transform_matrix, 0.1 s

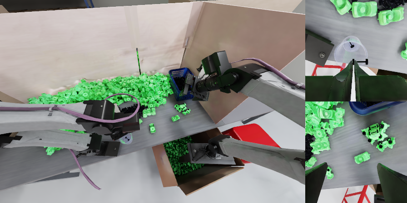R 250 -184 199, 55 24 -80, -8 -94 -34, 87. L 62 163 113, 34 16 -93, 50 -87 3, 2. Camera -75 -1 569, 61 3 -79, 3 -100 -2
right matrix: 0.830 -0.084 0.551 0.250 -0.253 -0.938 0.238 -0.184 0.496 -0.338 -0.800 0.199; gripper: 0.087
left matrix: 0.798 0.497 0.342 0.062 0.470 -0.867 0.164 0.163 0.378 0.030 -0.925 0.113; gripper: 0.002

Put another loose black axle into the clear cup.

right matrix: 0.830 -0.086 0.552 0.250 -0.255 -0.937 0.238 -0.184 0.496 -0.338 -0.799 0.199
left matrix: 0.800 0.506 0.323 0.056 0.469 -0.862 0.192 0.168 0.376 -0.002 -0.927 0.099; gripper: 0.000
